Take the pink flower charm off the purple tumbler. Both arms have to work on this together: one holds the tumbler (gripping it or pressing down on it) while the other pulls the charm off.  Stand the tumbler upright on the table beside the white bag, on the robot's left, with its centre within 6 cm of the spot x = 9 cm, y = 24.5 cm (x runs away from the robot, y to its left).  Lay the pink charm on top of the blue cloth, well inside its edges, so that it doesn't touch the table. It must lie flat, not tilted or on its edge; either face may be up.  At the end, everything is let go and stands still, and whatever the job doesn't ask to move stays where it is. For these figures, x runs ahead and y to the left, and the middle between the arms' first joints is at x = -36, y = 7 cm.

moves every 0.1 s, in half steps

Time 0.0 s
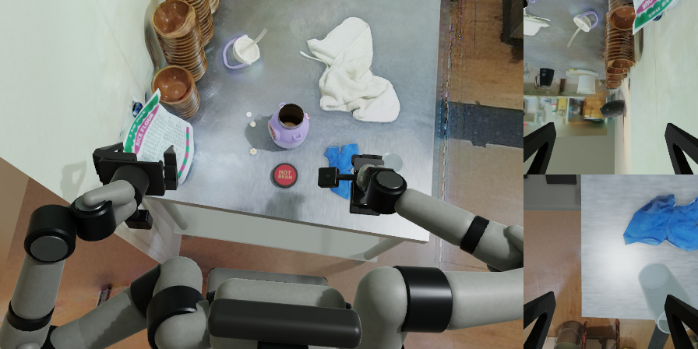C572 R556767321502600504510496599089e604680260 L445700325507560580400501507089e401717236

L502498502e498500504
L505494508502504500500e495498515
L511484515504510502500e493496529
L520476520504516504500e488490543
L526466524506520503500e487484555
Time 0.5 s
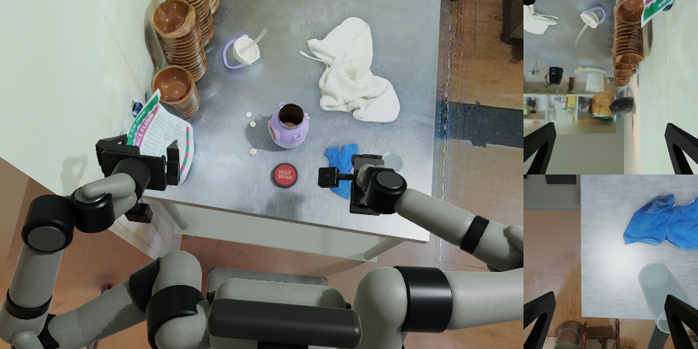C572 R556767321502600504510496599089e604680260 L448697328513558580401501515089e400716242

L532458523509522505500e486478562
L538450522511524509500e486468568
L544446520511528513500e487458572
L546442516511528515500e489448569
L547438510512528517500e492438565
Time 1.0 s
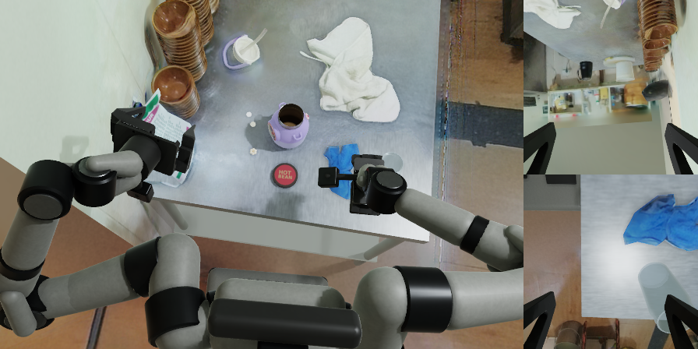C572 R556767321502600504510496599089e604680260 L458686333527555579408491538089e397707258

L546438502510528519500e494432559
L544440496510526521500e497426551
L541444490510522521500e500426540
L537450486508520521500e503428532
L531456485508516521500e504432522
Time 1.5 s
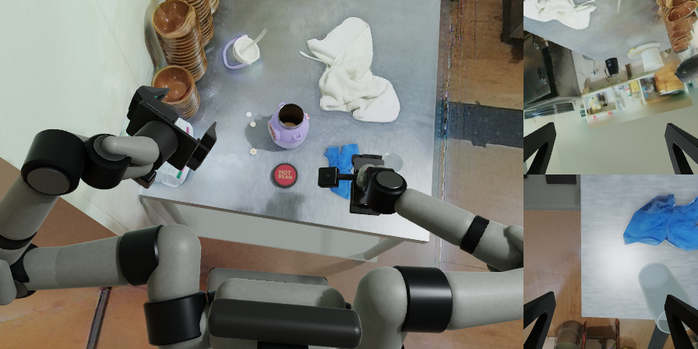C572 R556767321502600504510496599089e604680260 L469674331534556575421474555089e397691270

L525462484508514519500e505440514
L519472484506510516500e505450508
L511480489503506512500e504464504
L505488493503504508500e502476502
L502494498e502490500
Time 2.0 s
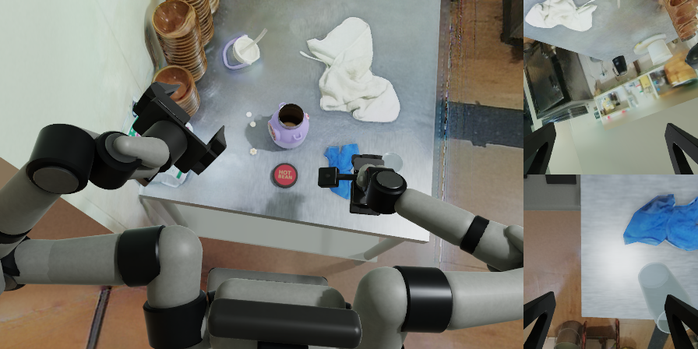C572 R556767321502600504510496599089e604680260 L473669328534557575428465560089e398681271

hold
hold
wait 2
L508498501498504504500
L516494500497506508500
L524488500495510511500
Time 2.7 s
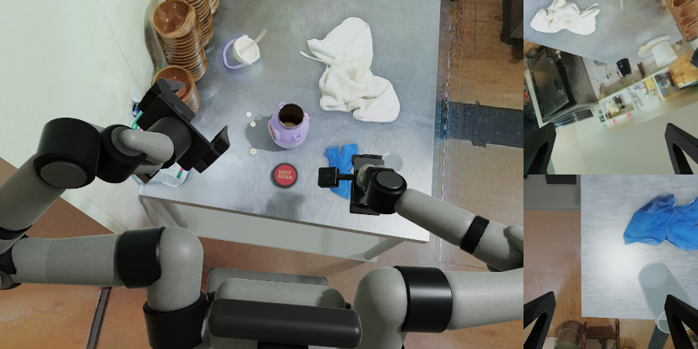C572 R556767321502600504510496599089e604680260 L475669329534560572431464563089e398676272

L528482499493510511500
L526480498493508509500
L524476498495506507500
L522478500492502505500e517432470
L520474500494500503500e519434468
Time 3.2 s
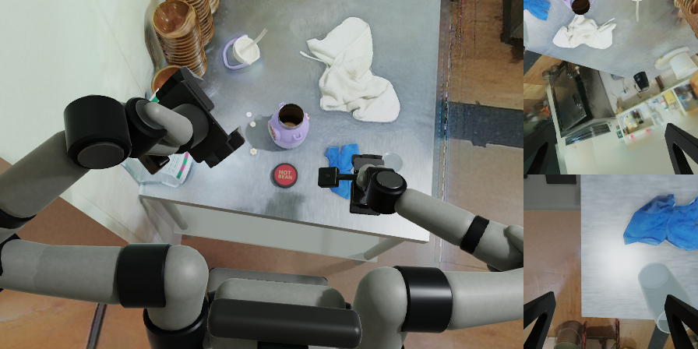C572 R556767321502600504510496599089e604680260 L480668329533571562438467571089e402661269

L516470498496498502500
L516474500494496501500
L518476500494494503500
L516480500494492505500
L518482496490490501500
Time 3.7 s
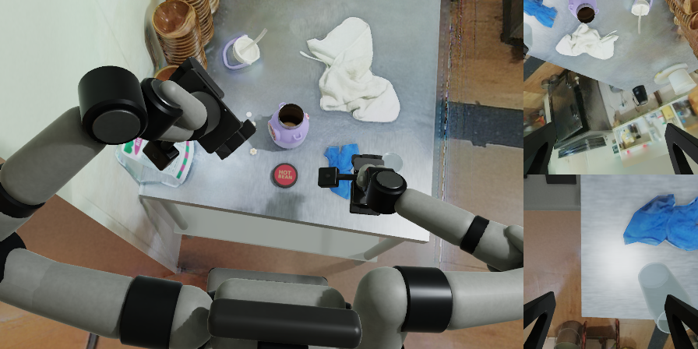C572 R556767321502600504510496599089e604680260 L483665330527578557434472570089e409650267

L516482496488488501500
L512486499486482501500
L516488498484480502500
L516492502482474500500
L518498504482470500500
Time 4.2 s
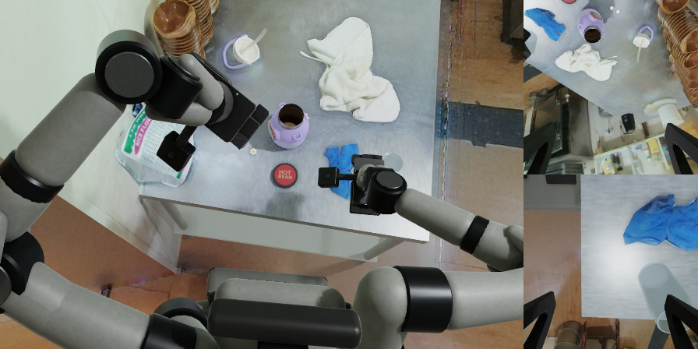C572 R556767321502600504510496599089e604680260 L484667331515588546421483559089e421640264

L518496502480470506500
L516492498479474510500
L520494500479476512500
L522504500477478514500
L533538509479476514500
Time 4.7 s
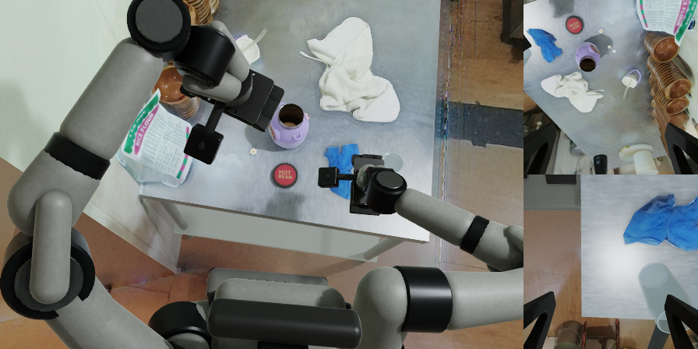C572 R556767321502600504510496599089e604680260 L486670332497596527409486540089e439631263

L546568518483474512500
L552598523490480505500
L547616530496484502500
L543618534500490498500
L544614536504496496500
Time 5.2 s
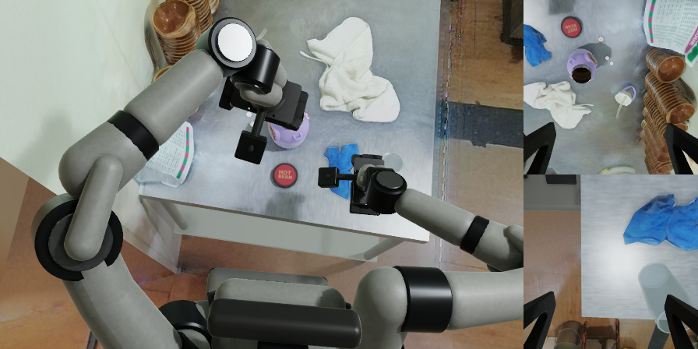C572 R556767321502600504510496599089e604680260 L497694340490597523405484526089e444633273

L546616536506500495500
L546618536505502493500
L544618538505504493500e499548572
L542618538505506493500
L542618540503510492500
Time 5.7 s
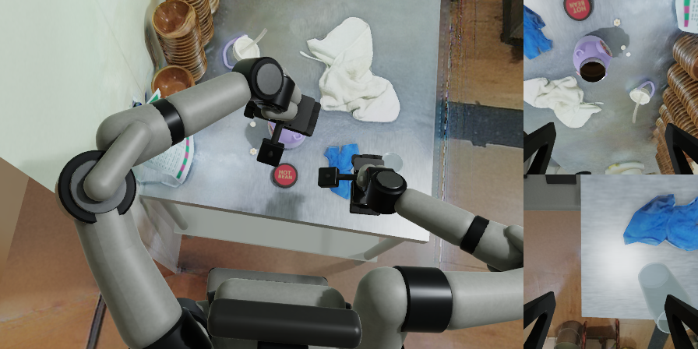C572 R556767321502600504510496599089e604680260 L508722350496595531405487529089e445643289

L540618542503512492500
L533620549499514492500e509586577
L527620552497516492500e511596575
L525618554491518491500
L525614552487524493500
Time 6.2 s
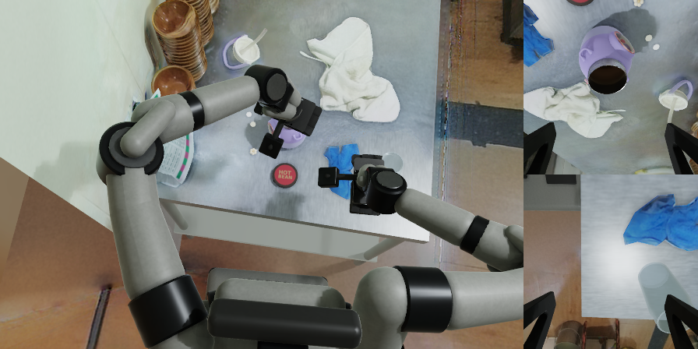C572 R556767321502600504510496599089e604680260 L514751365506595530410492543089e450663306

L523600552487524495500
L520592542485524495500
L519566526487518495500e539576528
L516546517492510497500e528556517
L512526503494506497500
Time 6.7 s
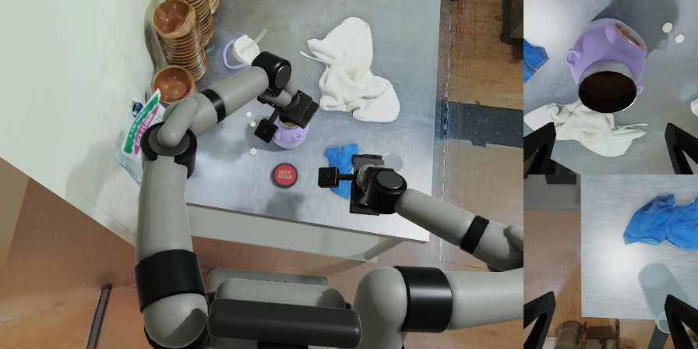C572 R556767321502600504510496599089e604680260 L516767375512597521418498557089e459680314

L508512497
L506502497
L506500497
L506502497
hold
hold
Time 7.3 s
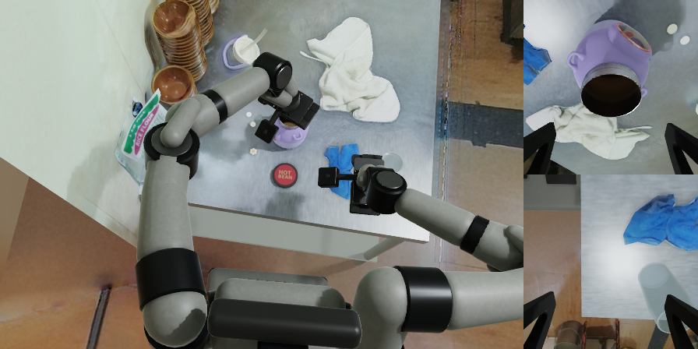C572 R556767321502600504510496599089e604680260 L517768375513597520418499558089e460682314

hold
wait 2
L500526504
L503550508500498500500
L505564508
L511562507
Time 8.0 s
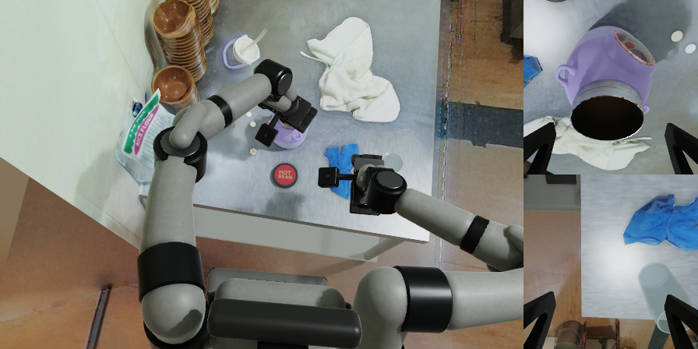C572 R556767321502600504510496599089e604680260 L516777376512597519418499557089e463687315

L513544509
L513532505
L508516503502500498460
L504504504502500498460
L500500504502500500460
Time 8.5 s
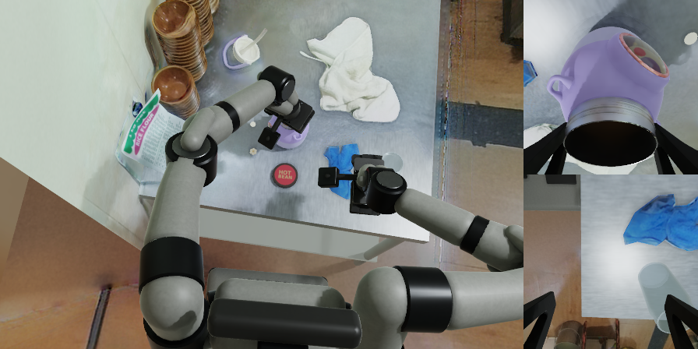C572 R556767321502600504510496599089e604680260 L518783377513597519418500557066e467692315

L500498504502500500460
L498500504502500500460
L498500504502500500460
hold
hold
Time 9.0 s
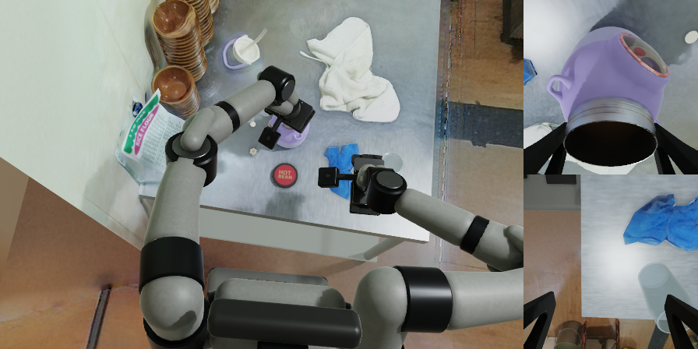C572 R556767321502600504510496599089e604680261 L518783377513597520418500557066e466691315

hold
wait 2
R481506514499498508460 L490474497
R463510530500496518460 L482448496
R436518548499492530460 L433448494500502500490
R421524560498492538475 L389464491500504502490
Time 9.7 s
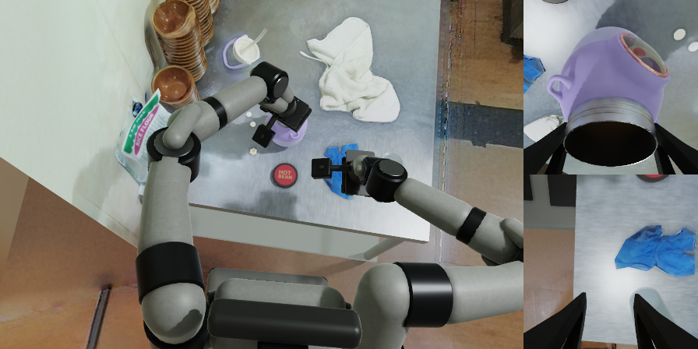C572 R547769328486599502507499600035e603686265 L513775375516597520420501560066e458686314

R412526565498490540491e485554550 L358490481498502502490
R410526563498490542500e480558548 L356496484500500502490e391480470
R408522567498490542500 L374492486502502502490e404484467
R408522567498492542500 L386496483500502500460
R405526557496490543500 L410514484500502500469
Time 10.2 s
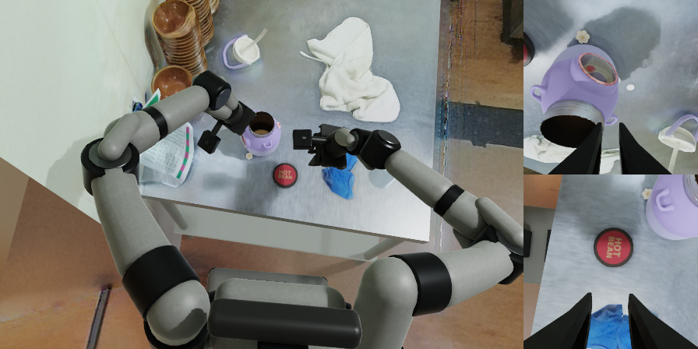C572 R526775346452588499499500600029e598701276 L482775370515597519422500563007e436681307

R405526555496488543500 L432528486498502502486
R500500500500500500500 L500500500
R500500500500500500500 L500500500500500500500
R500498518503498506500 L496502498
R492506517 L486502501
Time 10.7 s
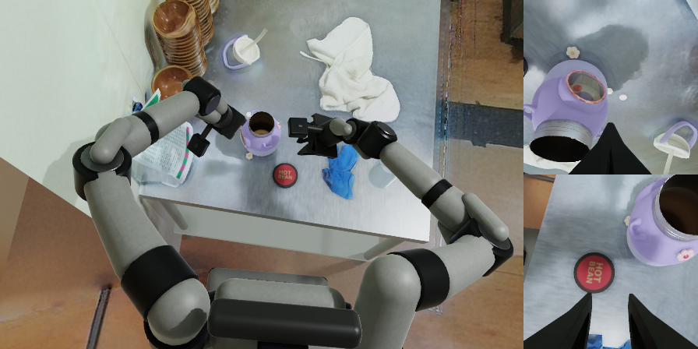C572 R522776353443582499498500600029e595708280 L478777369516597519423500564000e433681306

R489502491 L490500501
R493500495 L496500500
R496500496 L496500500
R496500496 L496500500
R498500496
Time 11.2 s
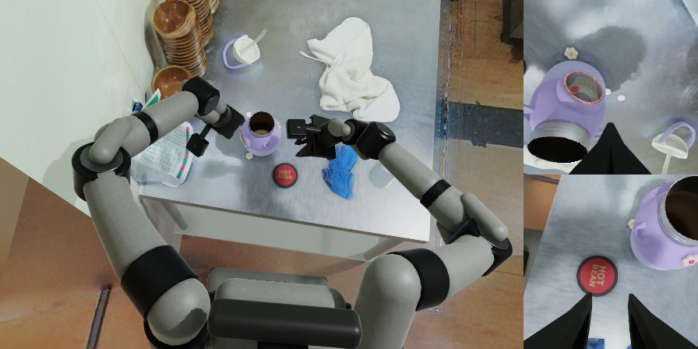C572 R521777352442582498496501600029e595709279 L477777369515597519423499564000e433680306

hold
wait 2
R515500493 L502480500500500500540
R533500483 L506460501500500500540
R544502480 L534462501500498500540
R548504481 L560478500498498500540
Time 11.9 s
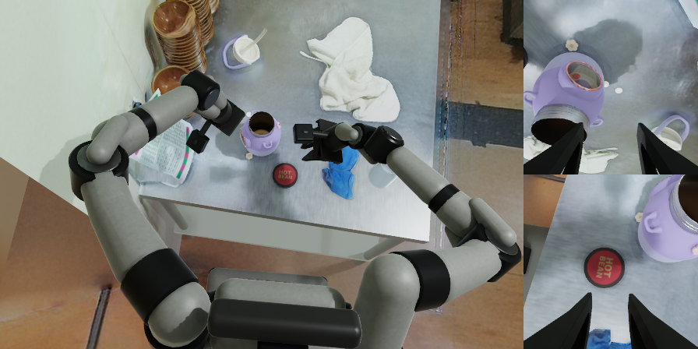C572 R525777349442582497495500600029e597707277 L479772370515597520422499562051e434678306

R527500489 L578492497498502500540
R512498497 L580498498498502500531
L564502498498500500514
L556502499e521522514
L531506493e509518509
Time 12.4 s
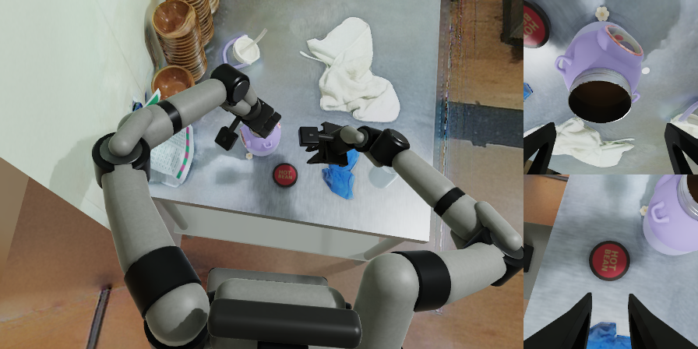C572 R528777347442582496495501600029e598706275 L496770371515597520422499562089e441680310

L511506491
L501506492
L501504494
L501504494
L499504494
L501502494
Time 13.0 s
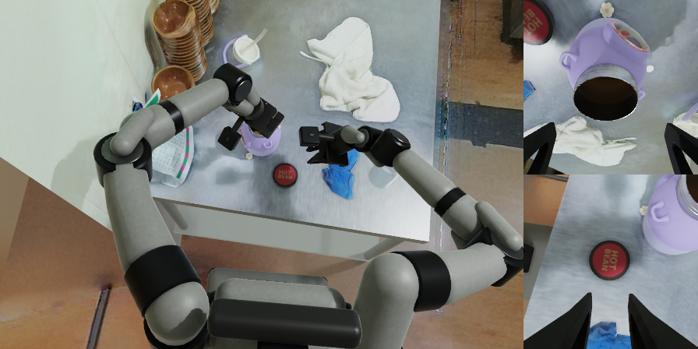C572 R528777347442582496495501600029e599706275 L496770371515597520422500562089e441681310

L502502496
hold
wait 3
L504522502
L508544501
L510554503
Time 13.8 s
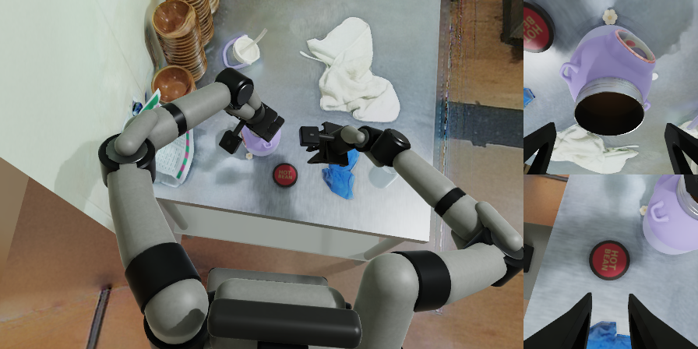C572 R528777347442582497495501600029e599706275 L497776370515597518422500562089e442684311

L513550509
L511536513
L511526509
L509510507502500498460
L507502507502500498460
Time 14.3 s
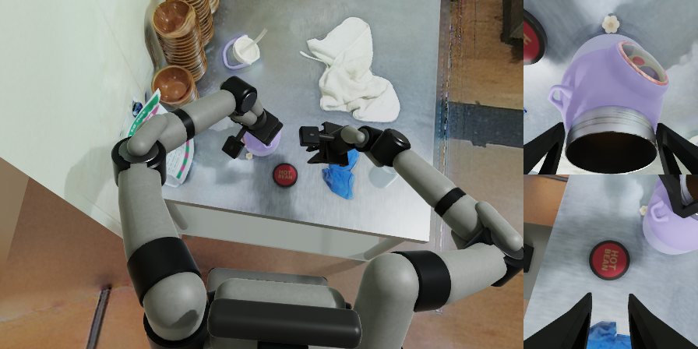C572 R528777347442582497495501600029e599706275 L498784370514597518422500562070e445690312

L505496508502500498460
L503498508502500498460
L503496506502500498460
L503496506502500498460
L503498506
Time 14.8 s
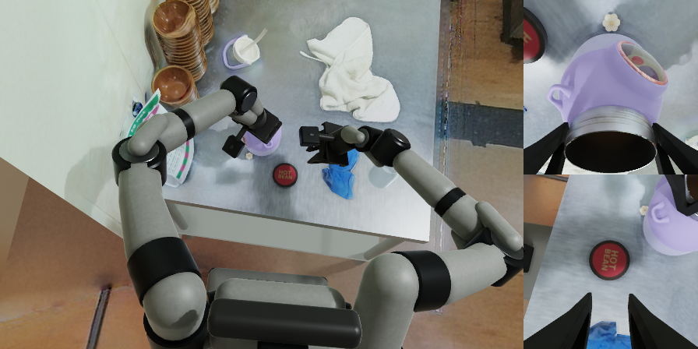C572 R528777347442582497495501600029e599706275 L498784371515597518422500562066e445690312

L503498506
hold
hold
hold
L494476501
L490454499
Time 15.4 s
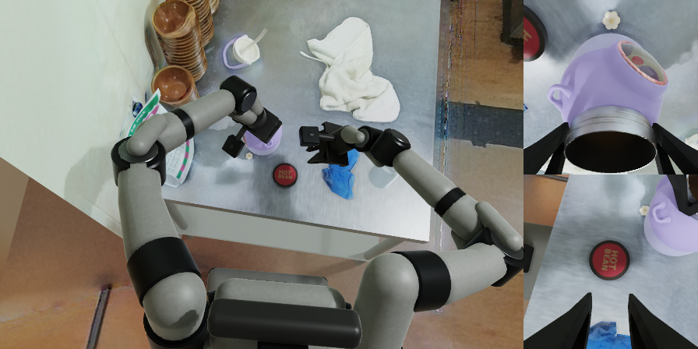C572 R528777347442582497495501600029e599706275 L498782371515597518422501563066e444689312

L451452497
L413460496
L397482492500500502490
L401498493
R477506514501500508500 L435510494e462506482
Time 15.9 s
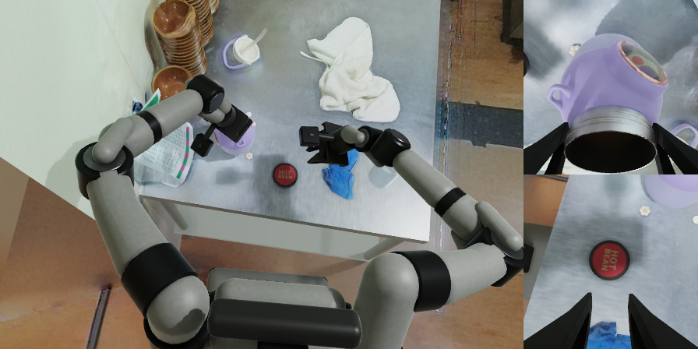C572 R528777348442581497495501600029e597707276 L478778369514597518422500563066e433683307

R455510530500498516500 L461520496e475518490
R420516550497494528500 L488524497
R399520560495490535500 L495526492
R390520565497490536500 L500516496
R389520561497490536500 L502508500
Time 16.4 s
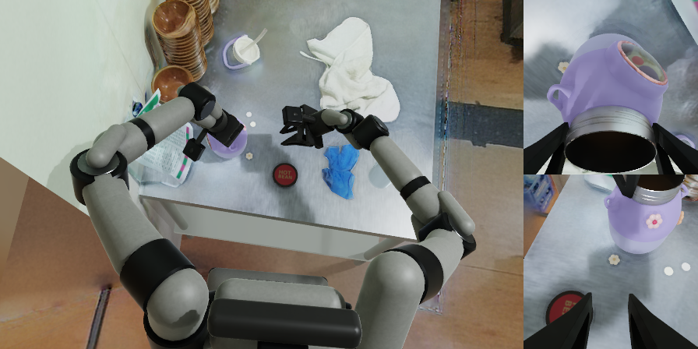C572 R509780363423563493491500600029e583722286 L475783368515597518422500563066e430686306

R402516552497492532500 L504506500
R414514542498492526500 L502508500
R433510531498492520500 L500508500
R446506521497494514500 L502506500
R469504507499496508500 L504504498
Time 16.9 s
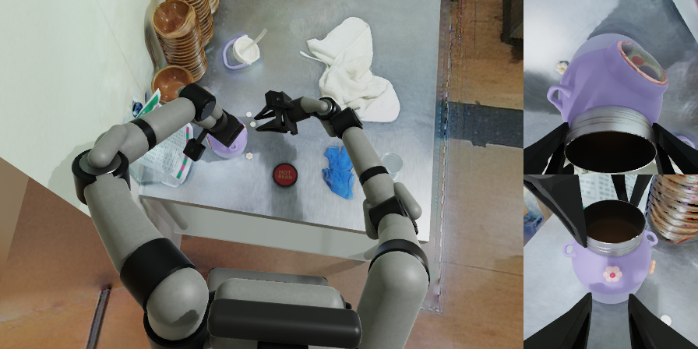C572 R494783373413547489487500599029e563729296 L474784369515597519422500563066e431687306

R484502500 L504502498
R496502498 L504502498
R498504496 L504502498
R498504496 L504502498
R498504496 L502504498
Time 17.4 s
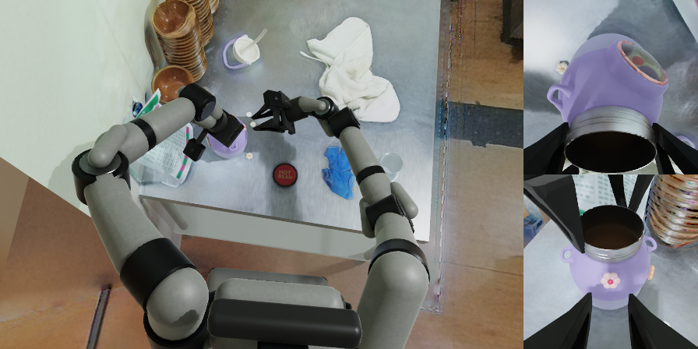C572 R493783373412547489487499599029e561729296 L474784369515597519422500563066e431687306

R498502496 L504502500
L504502500
hold
hold
hold
R488508499500496500500
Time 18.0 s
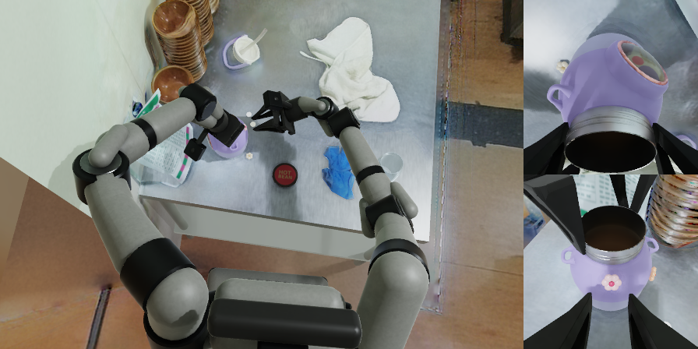C572 R493784373413547488486500599029e561729297 L475784369515597519422500563066e431687306

R476514498502494500500
R468512499
R470508499
R482508500
R492508501
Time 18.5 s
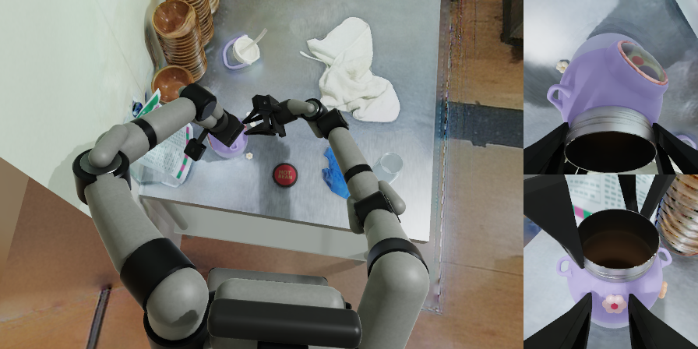C572 R487787371413547485482499598029e555729298 L475784369515597519422500563066e431687306

R498504504
R501502506
R501500506
R500500504
hold
R500500504
